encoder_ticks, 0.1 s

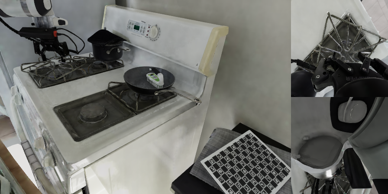R joints 32 19 11 -117 -6 136 11, 435 404 56, 0 0 -100, -58 81 0, 88. Camera 62 -462 403, 66 53 -53, 64 -77 4
2418,2261,2171,715,1979,3590,2170,88

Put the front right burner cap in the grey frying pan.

2412,2223,2175,715,1993,3553,2160,88
